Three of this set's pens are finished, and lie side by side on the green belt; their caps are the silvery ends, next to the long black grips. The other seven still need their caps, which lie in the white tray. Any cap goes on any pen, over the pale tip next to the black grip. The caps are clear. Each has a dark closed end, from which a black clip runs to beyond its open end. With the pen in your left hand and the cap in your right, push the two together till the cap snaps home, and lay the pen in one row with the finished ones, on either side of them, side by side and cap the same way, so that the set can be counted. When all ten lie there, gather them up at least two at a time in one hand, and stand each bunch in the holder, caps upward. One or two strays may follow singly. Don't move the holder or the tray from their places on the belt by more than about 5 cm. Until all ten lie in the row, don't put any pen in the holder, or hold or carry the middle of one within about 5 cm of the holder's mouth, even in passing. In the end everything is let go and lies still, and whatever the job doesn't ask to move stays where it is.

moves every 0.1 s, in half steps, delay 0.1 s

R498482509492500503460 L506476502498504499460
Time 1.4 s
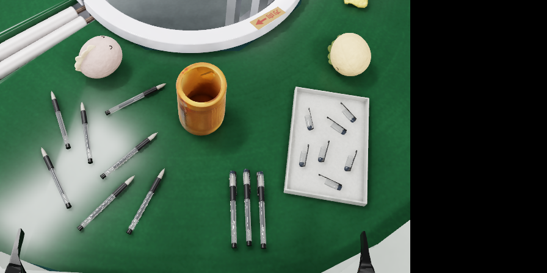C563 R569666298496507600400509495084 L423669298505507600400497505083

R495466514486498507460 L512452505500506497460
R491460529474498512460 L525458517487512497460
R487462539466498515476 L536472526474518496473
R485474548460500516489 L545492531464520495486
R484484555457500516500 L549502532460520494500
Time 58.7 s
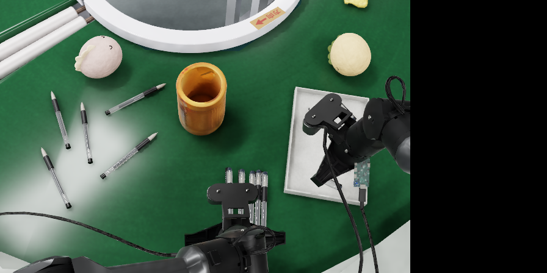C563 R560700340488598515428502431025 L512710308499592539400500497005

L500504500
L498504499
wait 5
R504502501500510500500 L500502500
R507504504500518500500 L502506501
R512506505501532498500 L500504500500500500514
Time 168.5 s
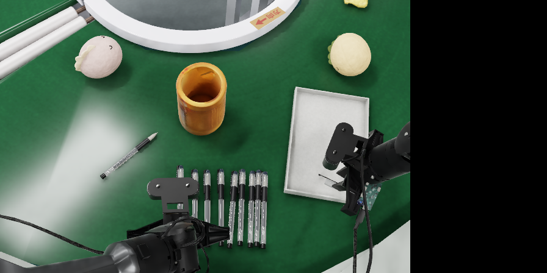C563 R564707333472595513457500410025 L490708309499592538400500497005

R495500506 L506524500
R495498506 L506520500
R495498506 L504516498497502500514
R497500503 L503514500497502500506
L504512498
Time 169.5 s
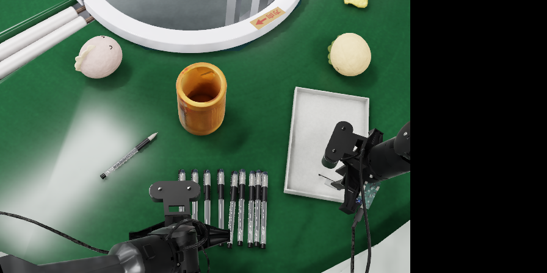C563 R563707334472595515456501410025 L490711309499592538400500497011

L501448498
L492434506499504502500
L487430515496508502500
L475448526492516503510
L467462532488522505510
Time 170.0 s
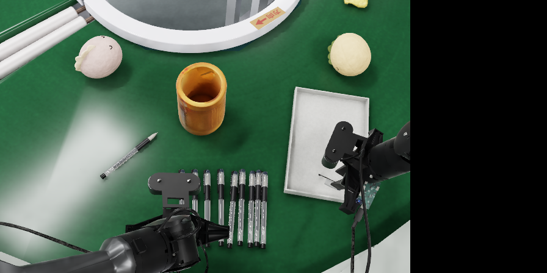C563 R563707334472595514456501410025 L489704309499594535400498502013

L464474538487528502505
L464478538489530501500
L466480539491530498500
L467482541493530496500
L466482542495532493500
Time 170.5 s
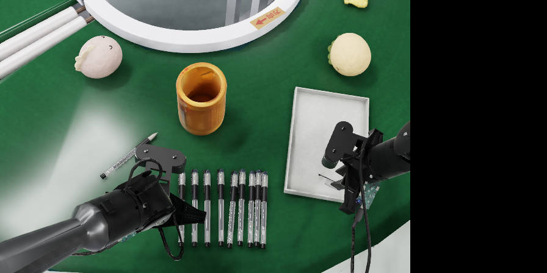C563 R563707334472595514456501410025 L479702316500597525402495521020

L469482545495532490500
L471480546501532487500
L473482546502532486500
L474480549506532484500
L471482549509532484500
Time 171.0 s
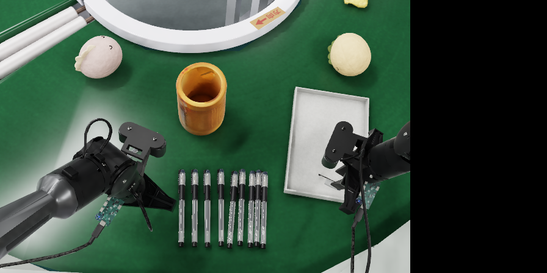C563 R563707334472595514456501410025 L470702324507598518410499543020

L472482550513530485500
L472482550516528485500
L471482549517528486500
L468484549520526486500
L473484546520522486500
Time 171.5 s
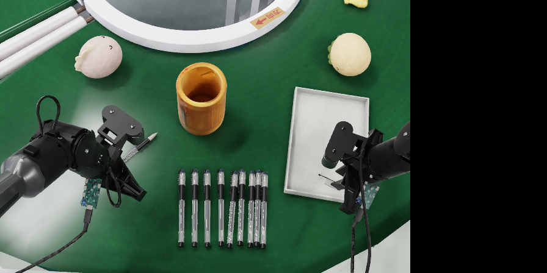C563 R563707334472595514456501410025 L461702332518597519422502563020

L480484541519518487500
L488486535518512489500
L495492530515506492500
L502504523511500491500
L506510518508496491500
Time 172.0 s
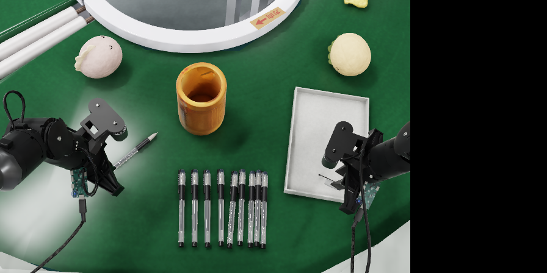C563 R563707334472595514456501410025 L456702337524594523432499573020

L508512515507494492500
L509508514505494494500
L509506514504494493500
L509506514504494493500
L509508514505494491500
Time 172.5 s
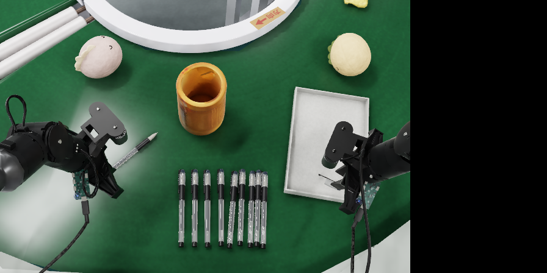C563 R563707334472595514456501410025 L455705337524594523433499574020

L509508514507492492500
L508502512507492492500
L507498514505492494500
L509494514504492493500
L509492514504492493500
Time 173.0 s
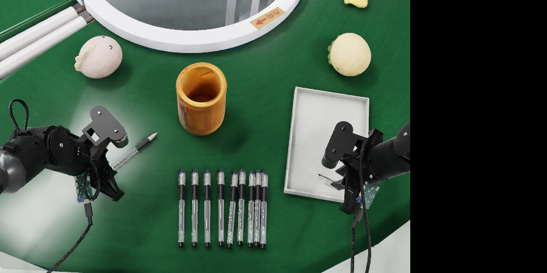C563 R563707334472595514456501410025 L455708337525594524433499574020

L509490514504492493500
L509490514504492493500
L508490512505494494500
L505492512504496495500
L503494508
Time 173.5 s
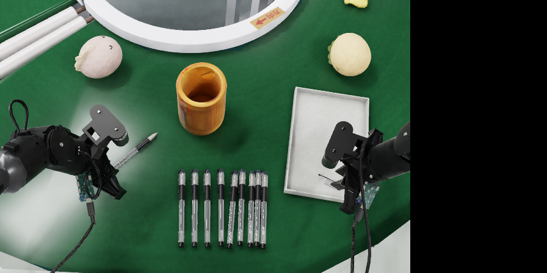C563 R563707334472595514456501410025 L456708338526593525431500573020

L500496506
L500496506
L499496504
hold
hold
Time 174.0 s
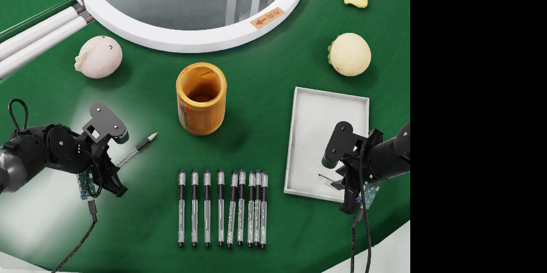C563 R563707334472595514456501410025 L457707339527593526430500572020

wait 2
R498508499 L500508500
R498516499 L500516500
R498520499 L500522500
R500516500 L500518497
R500514500 L498520493
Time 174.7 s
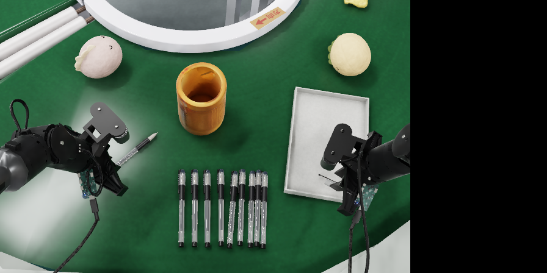C563 R563708334472595515455500411025 L457708340527592527431499572020

R500516500 L497522492
R500518500 L498526490
R500516500 L496524489
R500512500 L496520489
R500508500 L496514489
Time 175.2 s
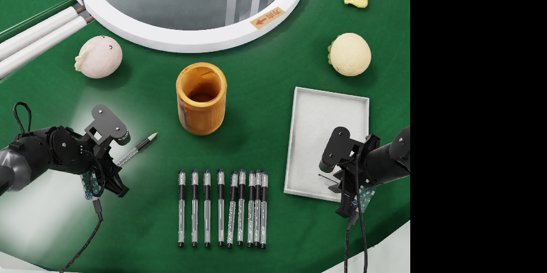C563 R563711334472595515454500411025 L457711340527592527431499572020

R500506500 L498512490
R498504499 L496510489
L496510489
L496510489
L498508490
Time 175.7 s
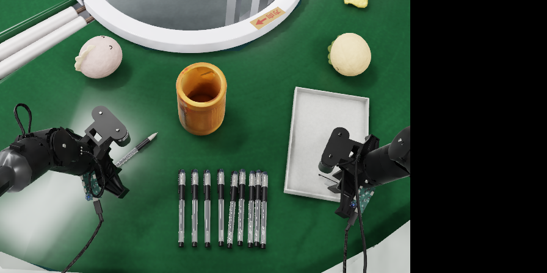C563 R563712334472595515455501411025 L457712340527592527431499572020

L500506494
hold
hold
R500500500500500500474 L501500498500500500480
R500500500500500500474 L501500498500500500480
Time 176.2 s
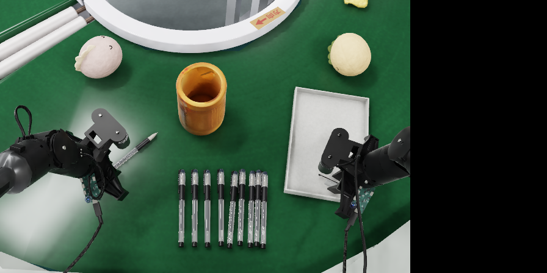C563 R563712334472595515455501411019 L456712339527593526431500572013

R500500500500500500488 L500500500500500500493
R500500500500500500488 L500500500500500500495
R500500500500500500488
L500500500500500500495
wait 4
R500476500 L500476500
R500454500 L501454498
R480444493500494500490 L499442486
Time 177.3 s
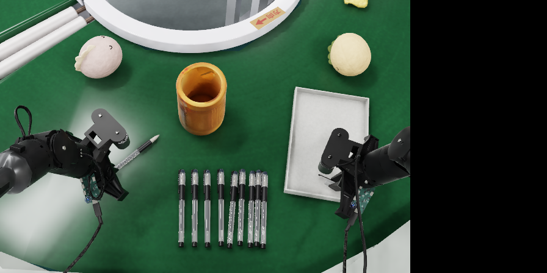C563 R563711333472595514455500410013 L456712339527593526430500572005

R461438490500488500490 L496436478503504500495
R439452484500480500490 L491448465
R428464479500476500490 L487466451502506501495
R442474484503480500490 L488482455
R439478484503480500490 L487488454499506502496
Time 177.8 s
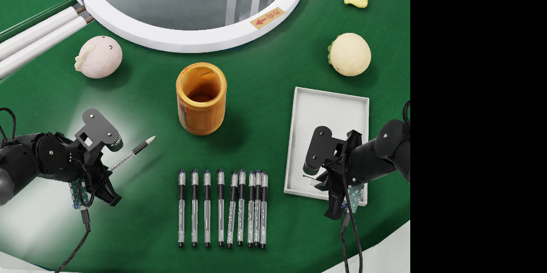C563 R553704330470595510466500406013 L455703333528592526431500573005

R433482479501478498490 L485490450499506502495
R445486481500482500490 L487492457499506502495
R439486479500482500490 L488492455
R433486479500480500490 L490492451500506500495
R444486483500482500490 L491494458
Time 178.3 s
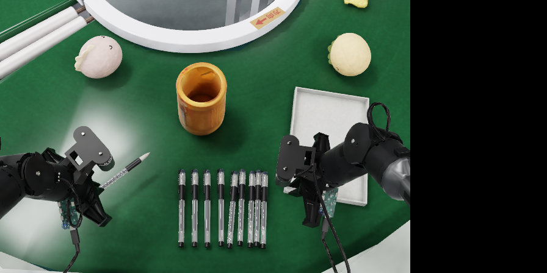C563 R540702326468595506481500402012 L452701324528593526433499575005

R439484484501480498490 L490496457
R432482483501478498490 L488496453497504500495
R444484488503482500490 L490498457
R439488484500482500490 L490500454497506500495
R432490483500480500490 L489500448497506500495
